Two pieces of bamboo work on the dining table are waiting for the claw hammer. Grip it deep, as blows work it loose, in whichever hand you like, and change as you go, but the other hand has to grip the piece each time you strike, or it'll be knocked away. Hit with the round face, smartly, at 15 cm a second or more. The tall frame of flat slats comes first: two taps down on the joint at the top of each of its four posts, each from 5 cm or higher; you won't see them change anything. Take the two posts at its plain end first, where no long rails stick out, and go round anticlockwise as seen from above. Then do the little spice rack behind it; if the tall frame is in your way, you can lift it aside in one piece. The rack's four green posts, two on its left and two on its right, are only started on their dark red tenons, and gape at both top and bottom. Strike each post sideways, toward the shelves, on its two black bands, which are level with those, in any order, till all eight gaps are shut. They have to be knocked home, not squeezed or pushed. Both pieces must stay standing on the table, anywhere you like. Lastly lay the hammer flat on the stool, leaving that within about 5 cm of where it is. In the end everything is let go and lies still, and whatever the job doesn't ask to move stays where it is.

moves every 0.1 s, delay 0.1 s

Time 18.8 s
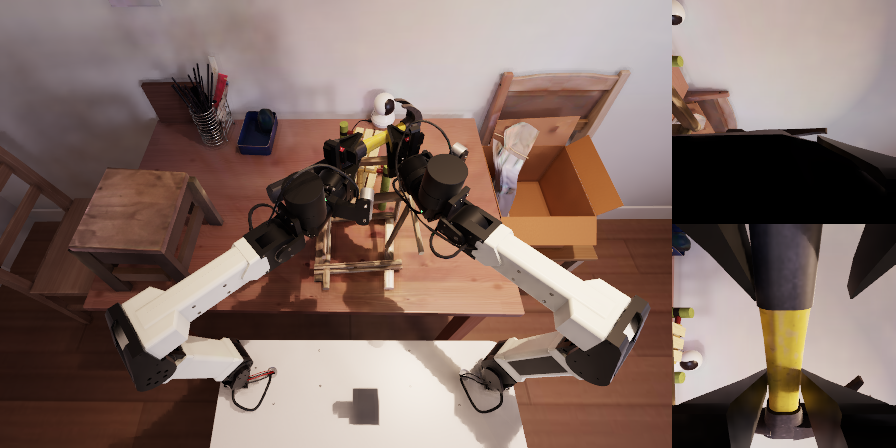C558 R522625386466501594499400501027 L509622375548500588499400500054

R502496500 L501506501
R502496500 L501506501
R501496500 L499507503498496502500
R501496500 L497509504498493502500
R501496500 L495510506498490501500
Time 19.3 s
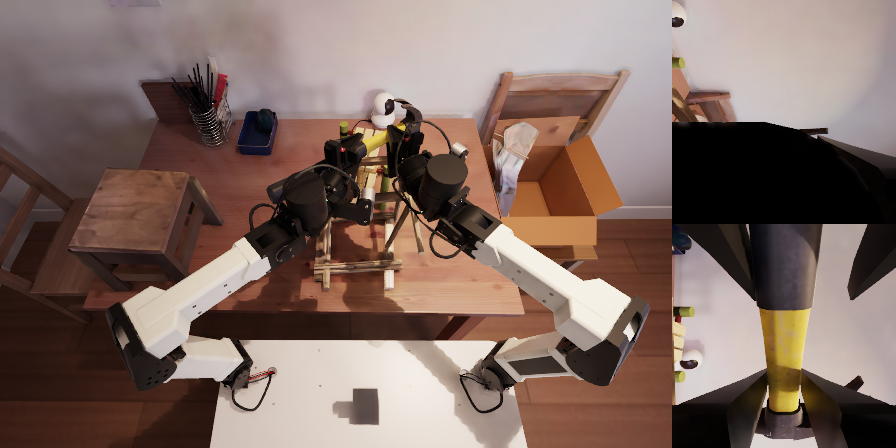C558 R522625386466502594499400501027 L509623375547501588500400501054

R501495500 L494512507498488501500
R501495500 L492513508497487502500
R501495499 L491514509497486503500
R500494499 L493513507497491503500
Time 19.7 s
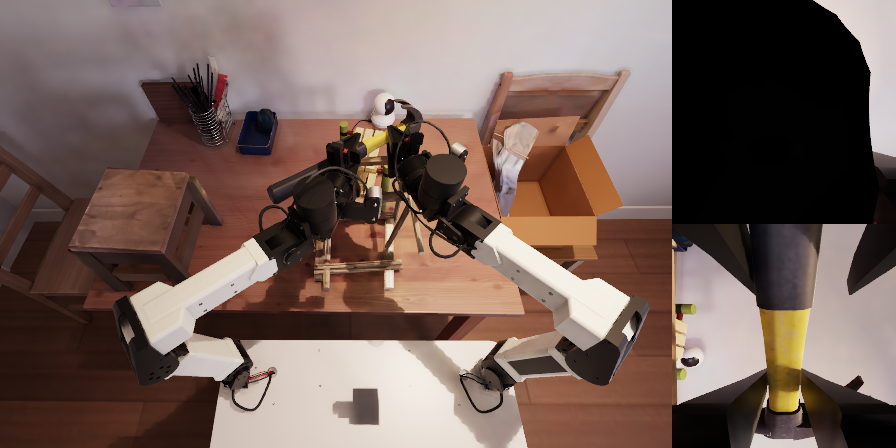C558 R522626386467502594497400502027 L508623376536500593499400501054

R500494499 L496512505497495503500
R500495499 L499512503497498503460
R499495499 L499513503497498503460
L499511503498498503460
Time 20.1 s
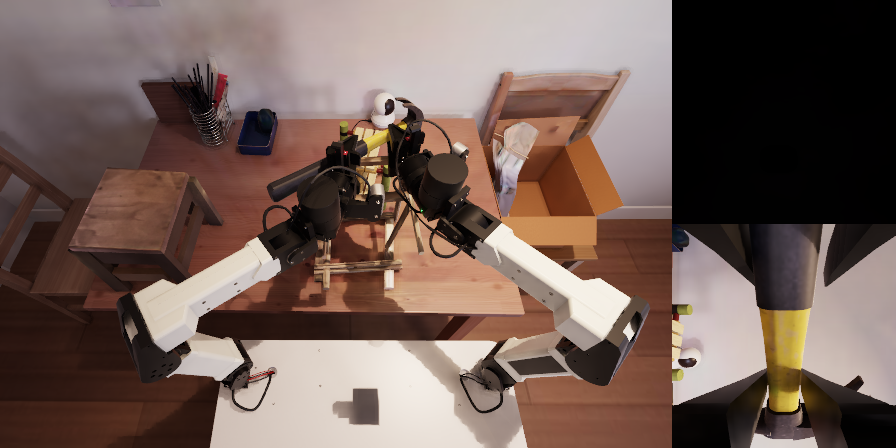C558 R523624386467501594499400500027 L507624377532501595499400501037

R499502500 L498510503498498503468
R499502500 L498509503498498502468
L498509503498498503468
L498508502498498503490
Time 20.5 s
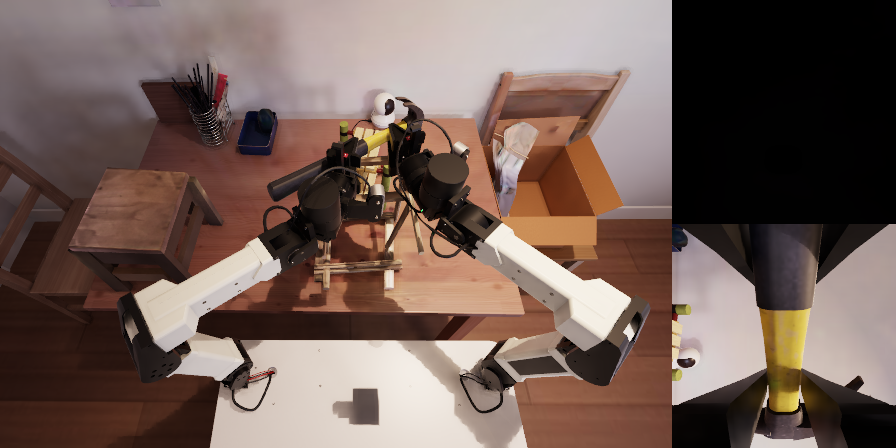C558 R523624386467501594499400500027 L507625377532501595499400501032

L498507502498498502490
L498506502499498502490
R500498499 L498505501
R500497499 L498503501
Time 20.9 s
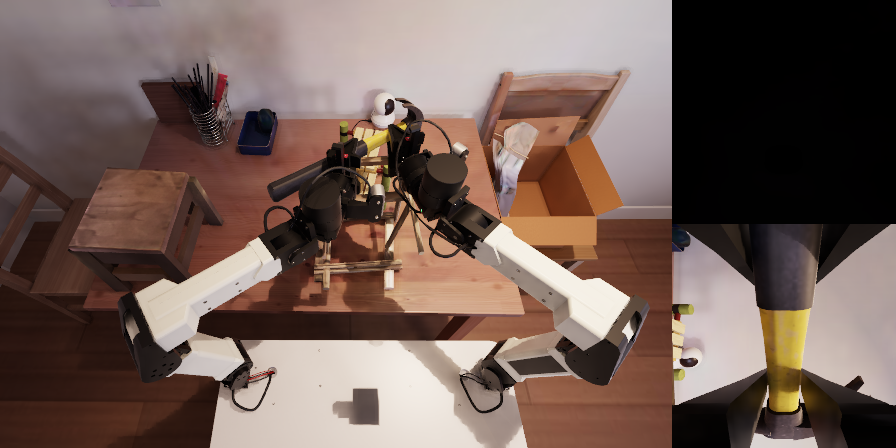C558 R523625386467502594499400501027 L507625377531502595499400502032

R500497499 L499503501
R500497499 L499502501
R500497499 L499502501
R500497499 L499502501
